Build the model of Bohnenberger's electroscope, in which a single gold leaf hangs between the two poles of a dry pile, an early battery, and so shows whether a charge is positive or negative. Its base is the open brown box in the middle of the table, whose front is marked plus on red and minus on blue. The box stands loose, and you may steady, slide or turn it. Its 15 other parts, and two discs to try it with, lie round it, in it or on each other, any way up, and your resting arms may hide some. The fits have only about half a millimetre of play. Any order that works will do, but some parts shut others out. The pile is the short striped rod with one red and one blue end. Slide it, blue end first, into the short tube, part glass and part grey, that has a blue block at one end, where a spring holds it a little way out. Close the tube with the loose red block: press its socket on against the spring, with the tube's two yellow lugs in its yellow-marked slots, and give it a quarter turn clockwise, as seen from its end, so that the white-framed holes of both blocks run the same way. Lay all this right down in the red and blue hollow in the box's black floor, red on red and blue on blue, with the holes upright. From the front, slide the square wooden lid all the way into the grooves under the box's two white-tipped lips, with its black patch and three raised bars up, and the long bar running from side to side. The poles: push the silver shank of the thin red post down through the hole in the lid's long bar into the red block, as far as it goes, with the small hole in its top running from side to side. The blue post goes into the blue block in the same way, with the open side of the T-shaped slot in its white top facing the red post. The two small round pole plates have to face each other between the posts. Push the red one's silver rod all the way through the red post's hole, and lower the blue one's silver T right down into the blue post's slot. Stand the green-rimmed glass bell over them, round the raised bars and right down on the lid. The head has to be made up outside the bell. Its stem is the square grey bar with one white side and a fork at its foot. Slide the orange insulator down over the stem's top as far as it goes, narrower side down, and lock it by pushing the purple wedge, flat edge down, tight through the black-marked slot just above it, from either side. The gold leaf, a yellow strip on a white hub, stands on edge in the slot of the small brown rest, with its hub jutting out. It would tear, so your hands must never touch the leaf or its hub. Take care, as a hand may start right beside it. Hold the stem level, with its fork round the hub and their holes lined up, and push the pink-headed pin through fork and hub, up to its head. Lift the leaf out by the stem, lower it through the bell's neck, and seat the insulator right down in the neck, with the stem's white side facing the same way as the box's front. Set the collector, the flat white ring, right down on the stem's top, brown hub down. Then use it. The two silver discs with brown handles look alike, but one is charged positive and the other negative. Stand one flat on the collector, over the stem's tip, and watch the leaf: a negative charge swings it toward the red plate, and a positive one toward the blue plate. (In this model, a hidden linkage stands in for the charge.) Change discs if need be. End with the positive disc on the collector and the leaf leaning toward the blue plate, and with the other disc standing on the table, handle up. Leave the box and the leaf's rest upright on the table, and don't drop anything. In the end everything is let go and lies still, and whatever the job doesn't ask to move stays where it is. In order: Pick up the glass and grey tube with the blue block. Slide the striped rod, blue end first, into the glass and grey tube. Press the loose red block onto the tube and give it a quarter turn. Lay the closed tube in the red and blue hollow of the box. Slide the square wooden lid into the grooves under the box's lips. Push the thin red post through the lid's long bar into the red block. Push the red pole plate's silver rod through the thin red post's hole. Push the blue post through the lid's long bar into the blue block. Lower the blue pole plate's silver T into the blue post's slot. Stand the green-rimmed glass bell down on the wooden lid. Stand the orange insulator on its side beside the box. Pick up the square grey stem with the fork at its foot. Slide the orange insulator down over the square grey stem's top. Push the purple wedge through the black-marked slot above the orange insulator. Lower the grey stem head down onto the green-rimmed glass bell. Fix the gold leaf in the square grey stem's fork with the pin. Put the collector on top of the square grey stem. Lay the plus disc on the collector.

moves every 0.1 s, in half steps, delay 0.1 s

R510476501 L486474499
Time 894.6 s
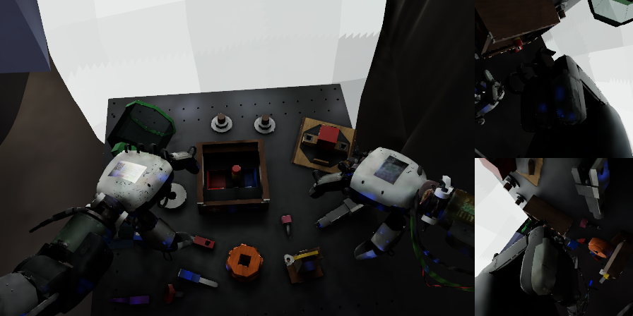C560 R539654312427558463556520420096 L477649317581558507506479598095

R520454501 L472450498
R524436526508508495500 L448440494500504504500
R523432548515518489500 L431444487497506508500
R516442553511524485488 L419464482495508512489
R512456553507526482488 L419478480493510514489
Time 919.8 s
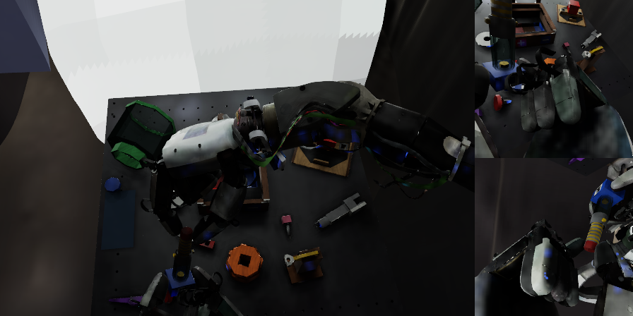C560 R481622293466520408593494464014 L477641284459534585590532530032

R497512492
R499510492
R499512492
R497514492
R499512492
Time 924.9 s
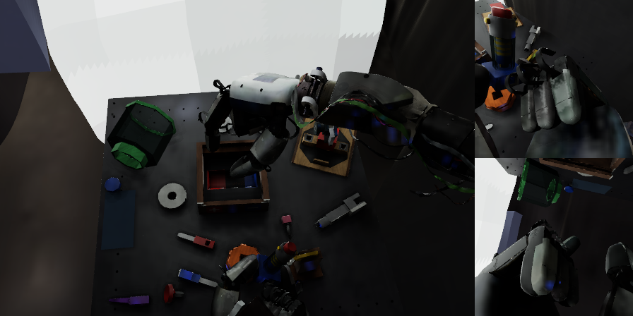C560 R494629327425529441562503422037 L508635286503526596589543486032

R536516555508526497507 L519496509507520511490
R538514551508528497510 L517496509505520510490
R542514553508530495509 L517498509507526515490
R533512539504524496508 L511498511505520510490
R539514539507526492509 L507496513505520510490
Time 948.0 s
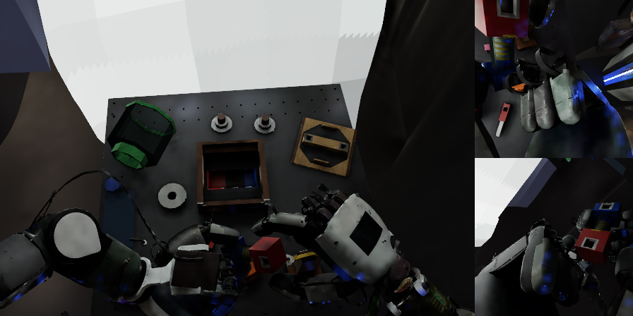C560 R508631290405520476531562428058 L497641293561538570535566433032

R500500500502500500505
R500500500500500500505
R500500500500500500505
R498498498502498500505
R521480492502498500505
R543462485500500500505 L498498500
R541466491502502498505
R539458493504498500500
R539446487502492506500
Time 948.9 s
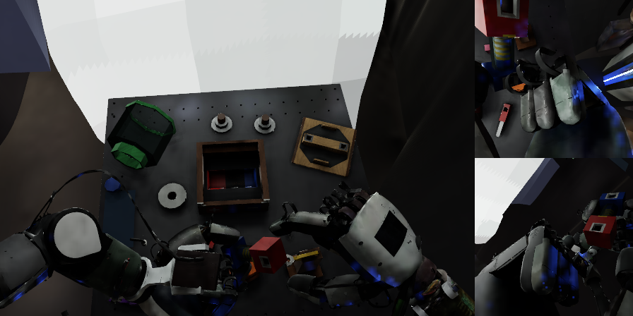C560 R514625288405519476531562427059 L497641293561538569535566433032

R535456491504494504500
R520452503503486510500 L496476504508508495490
R504442502501474518500 L489450507517514487490
R497436510505470520500 L483438515519512485490
R495438516506472523500 L479438516517510485490
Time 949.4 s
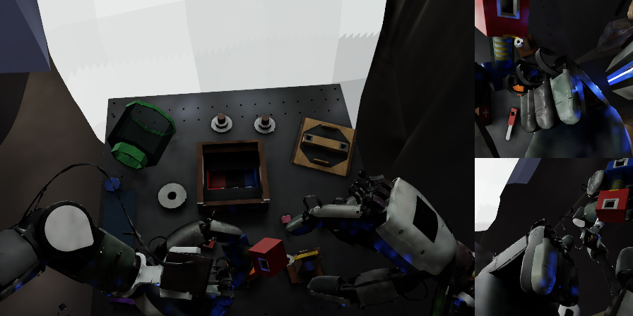C560 R518612285409506460534564431059 L497634293569529566534568435032

R491442517506472523500 L481436515517510485490
R489442513502470524500 L481436515519510485490
R487442511502470524500 L483434515519512485490
R485442511504470524500 L483436515517512485490
R483442511504470524500 L483434515519512483490
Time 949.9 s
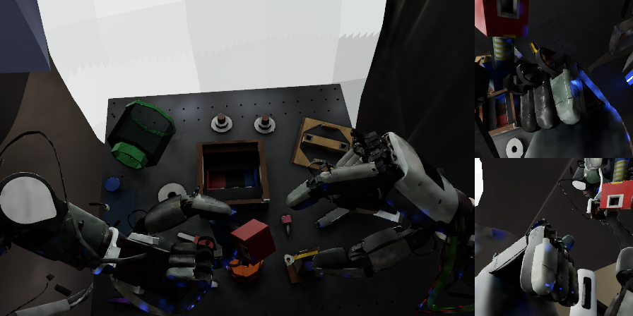C560 R516597287423487437537571440059 L494619295579509560535574443032

R483442511502470524500 L483436515519512485490
R473462514503476520500 L485440515515510487490
R465484515503484514500 L489448513513508487490
R465496511501486510500 L491460509511508489490
R476498504502490506500 L496476506506504494490
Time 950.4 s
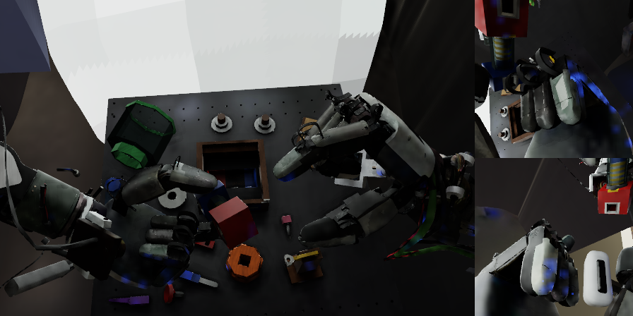C560 R510587290441476423536578448059 L490604297585490551539578451032

R480504505502494504500 L500490504
R482510505 L502496500
R484510505
R486510503
R486508503
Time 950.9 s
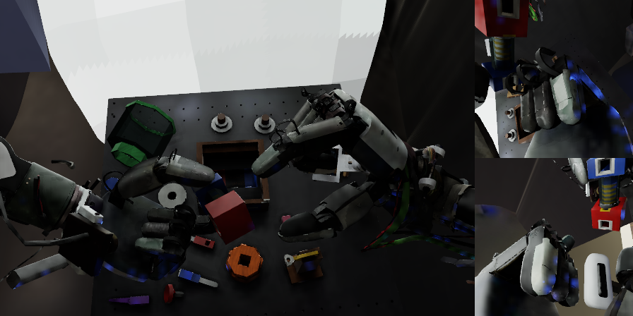C560 R507589291444475421536578449059 L490603298585489551539578452032

R486510505
R486510503
R492506501
R496504502
hold
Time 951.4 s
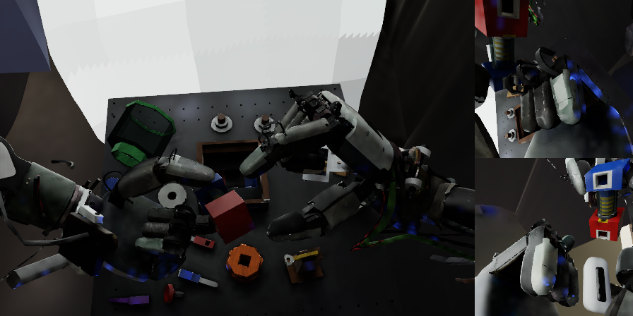C560 R504590292444475421536579450059 L490603298585489551539578452032

hold
hold
hold
R488510497500502500500
R480518495500504500500
R477520492
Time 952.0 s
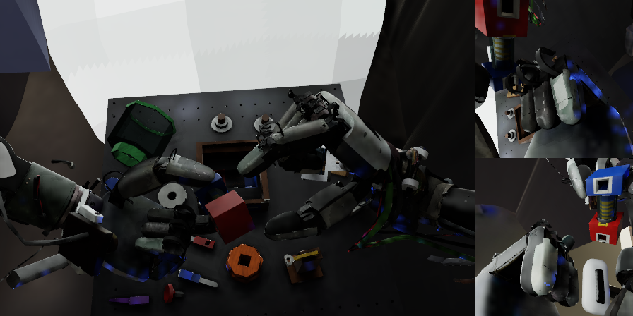C560 R503591293443476422535579450059 L490603298585489551539578452032

R482514493
R484510497
R486508501
R486508503
R486508503
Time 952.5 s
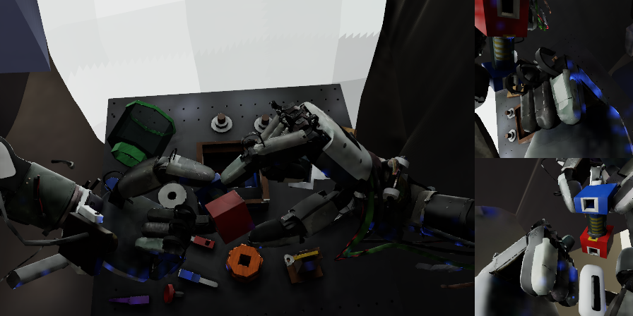C560 R499595292443475422535579450059 L490603298585489551539578452032

R486508503500502500500
R492506501
R496504500
R500500498500500500460
R502498494500500500460
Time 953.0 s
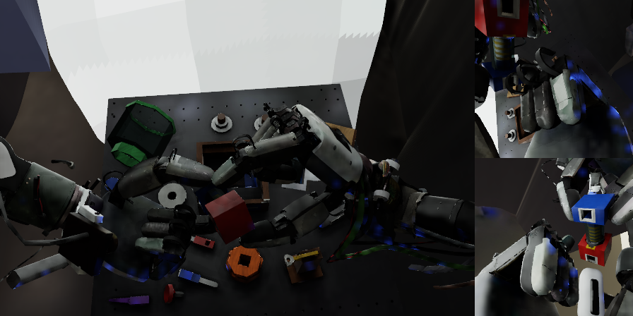C560 R497596292442475422534579449051 L490603298585489551539578452032

R502498496500500500460
R502498496500500500468
R502500498500500500470
R502500498500500500470
R500500500500500498470
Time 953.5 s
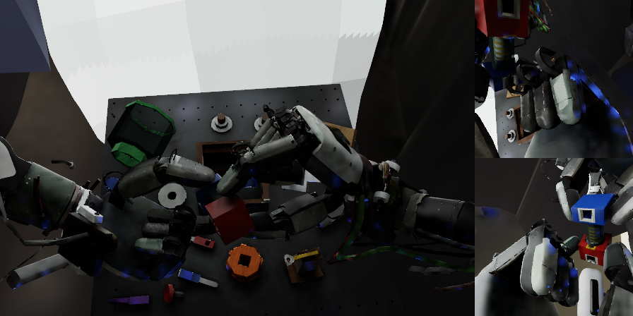C560 R497596292442475422535579449033 L490603298585489551539578451032

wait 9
L500500500500500500515
L500500500500500500515
L500500500500500500512
L500500500500500500507
L500500500500500500505
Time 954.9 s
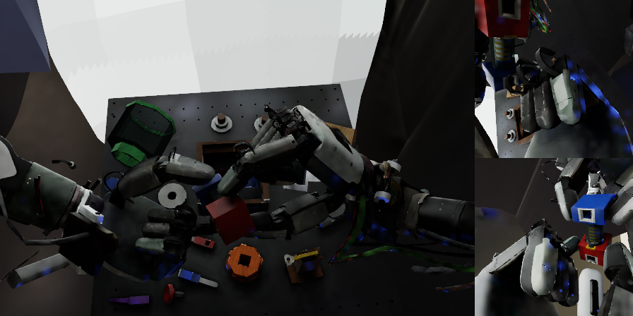C560 R497596292442476422535579449033 L490603298585489551539578451036

L500500500500500500505
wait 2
L500500500500500500525
L500500500500500500525
L500502500500502500520
L498504500500502502512
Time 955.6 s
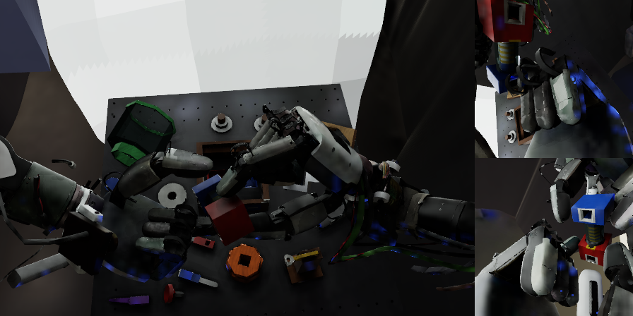C560 R497596292442476422536578449033 L490602298585488551540578451052

L498504500500500502508
L500502500500500500506
L500502500500500500505
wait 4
L490508501
L482512503
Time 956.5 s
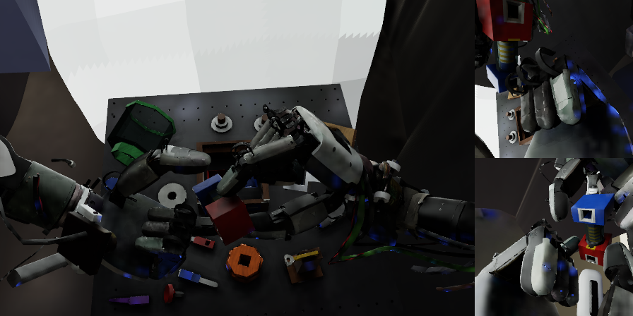C560 R497596292442476422535579449033 L490602298586487550540578452059

L469520506
L465522507
L471520508
L475516506
L478512504
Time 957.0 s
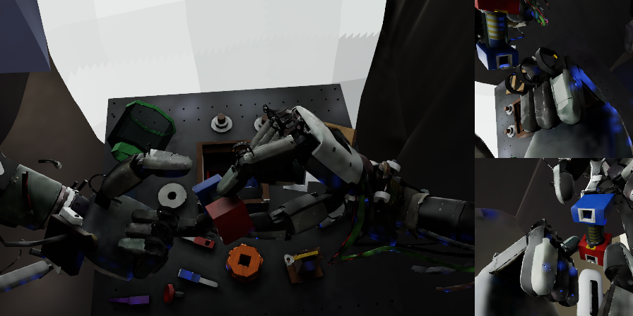C560 R497596292442476422535579449033 L484606299586487550540578452059

L480512503
L482510503
L484510503
L486510503
L486510503
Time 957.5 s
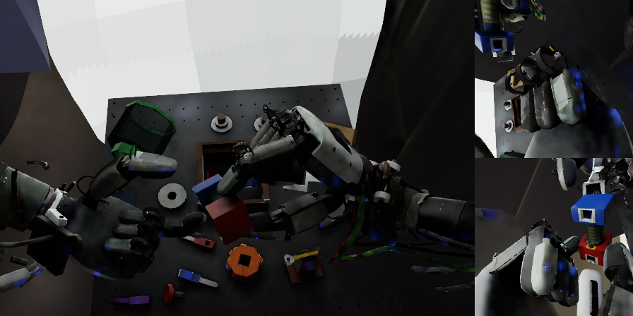C560 R497596292442476422535579449033 L480608300586487550540578452059

L490508501
L494504502
hold
hold
hold
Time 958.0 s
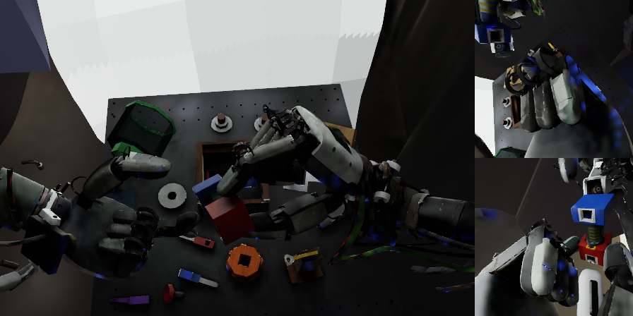C560 R497596292442476422535579449033 L478609300586488550540578452059

R520490497499508488490 L504490504486490501500
R538478495496518476490 L507480511476480502500
R554466496496522470490 L512468507476478500500
R558464496496524468490 L514464505474476500500
R554474500496526468490 L512466505474476500500
R548482504497526466490 L512466503476478500500
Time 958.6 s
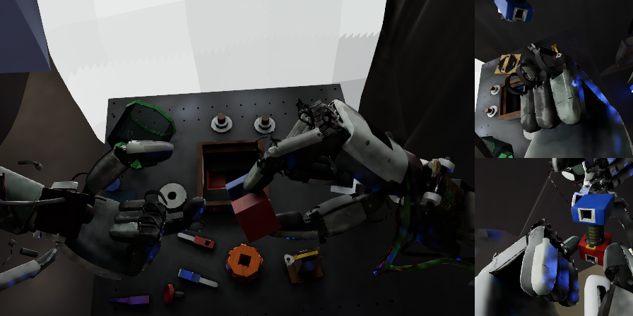C560 R505591291428486432543568440033 L480606304573505568549566443059

R537492511497524466490 L508474505476478502500
R531498516496526468490 L506478506476478500500
R524508522496526468490 L500486506476478500496
R518514521496524468490 L496492506476476500500
R512518527496524468490 L492500505474476502500
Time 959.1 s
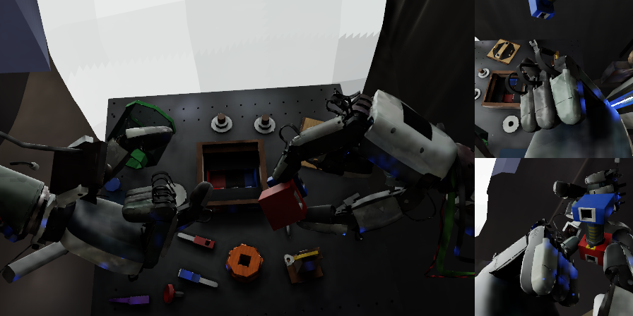C560 R512591293415506448548552429033 L481602307557525579561552440059

R508522529496524468490 L491502507474476502500
R502526530496524468490 L489506507476476502500
R500528532496524468490 L487508507476476500500
R497532534496522468490 L483514509474476502500
R494532530494520467490 L481516511474474502500
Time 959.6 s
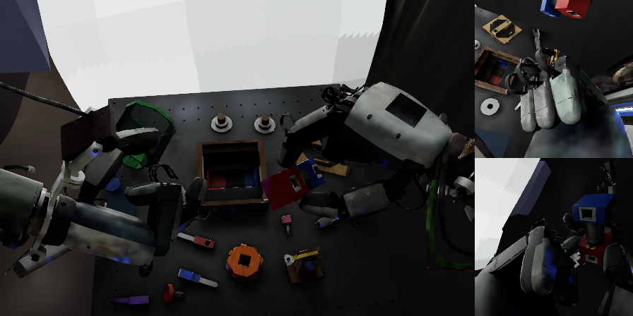C560 R514599302411532468543535417033 L477605309535550579574536444059

R488534527490520469490 L481516511474474502500
R486536529494520469490 L481518509474476502500
R484542533497520466490 L481520511474476502500
R481544537497520466490 L481520513474476502500
R477548540497520466490 L481522513474476502500
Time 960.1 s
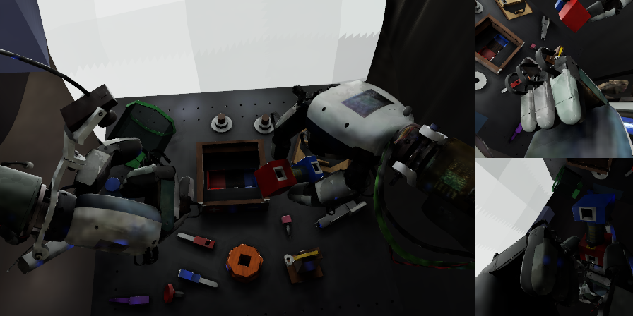C560 R512608309416550479534519408033 L473610311518568571584526453059

R475552544497520466490 L479522514474474502500
R469558544496516470490 L479524512476478502495
R463558541496514474490 L481522513480480503495
R465554538498512476490 L483522511482482503500
R465552540500512478490 L483522509482484501500
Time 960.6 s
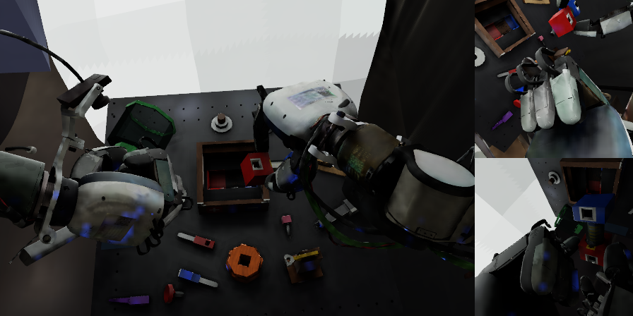C560 R507621318428568489522508403033 L467616313504583556592518466056

R463554541499512480490 L479526508482484501500
R463558541497512480490 L477528508482484503500
R474536526499506486490 L485518507488490503500
R474534528499506486490 L485520507488490501495
R473542538501510484490 L479530507484486501495
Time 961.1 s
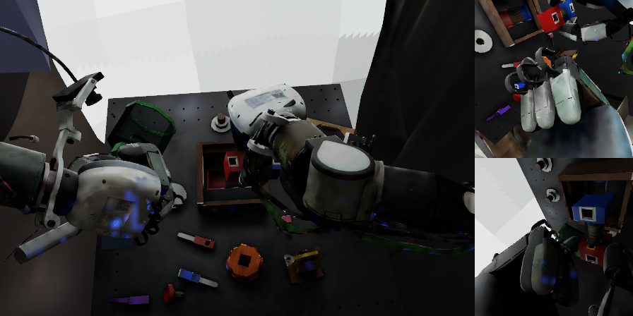C560 R499632326437577492515502401033 L463622315497590544596515475055

R469554546499514480490 L469540508480482503500
R476538526499508486490 L479526507488488503500
R476536522499506488490 L475534506486488503500
R476540530501508486490 L466550505480482503500
R482540533501510486490 L461550507482482503500
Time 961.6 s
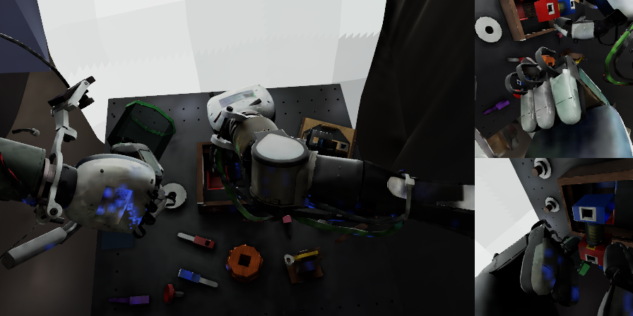C560 R493643334446584496507499400033 L457631316492596527598512486052

R487542517501506492490 L457554509482482505500
R493538508 L459554507480482503500
R500536506 L463552507480484503500
R504522506 L476532504488490503500
R506506506 L482526505490492503500
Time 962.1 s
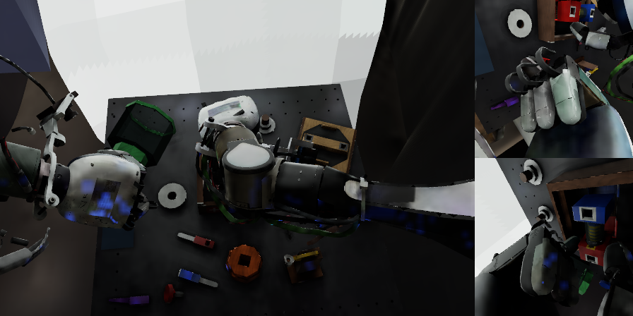C560 R491652335449586496505498400033 L448641317487598513599513497052

R505498508 L484526503490492501500
R504496506 L484526503490492501500
R504496506 L482524503492492503500
R504496506 L486518503494494502500
R504496506 L492516501494496500500
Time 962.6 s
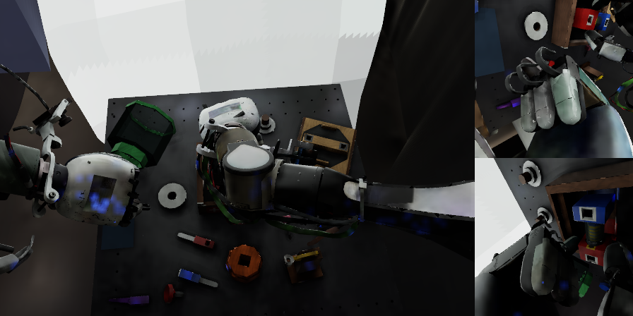C560 R491653336449586496505498400033 L445646318486599505599514502052

R506496506 L490514501494496500500
R504498506 L490514501494496502500
R502498504 L490514501496496502500
R502498504 L496510500
R502498502 L498506500
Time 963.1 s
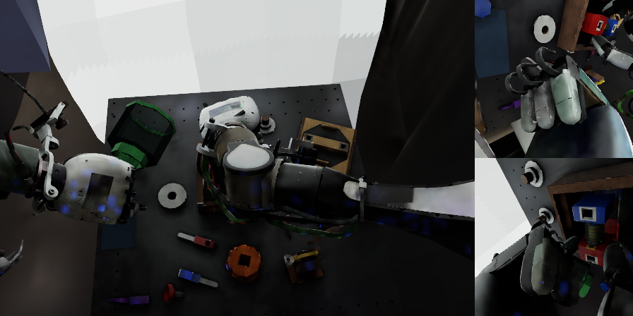C560 R491652336450586496505499400033 L442649318485599500599515505052

hold
hold
hold
R502498502
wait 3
R498504500500498494490
R494508500501498490490
R492512497500498494490
R492518495
